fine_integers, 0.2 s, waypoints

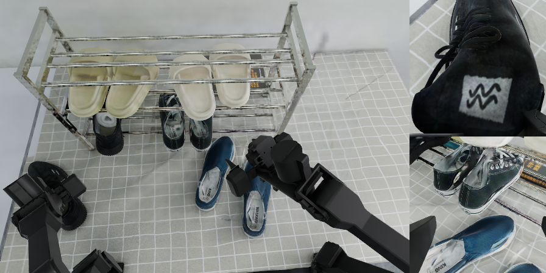R 261 -68 239, 69 50 -52, 59 -81 0, 86. L 214 479 62, 45 38 -81, 64 -77 0, 21. Camera -20 37 864, 47 -2 -88, -4 -100 0
26141,-6821,23857,-23828,-7723,-13279,8589,21422,47932,6170,-26304,-9565,-8627,2137

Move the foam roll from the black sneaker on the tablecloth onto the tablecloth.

26178,-6860,23812,-23825,-7716,-13466,8600,21725,48123,5484,-26362,-9543,-8573,2158
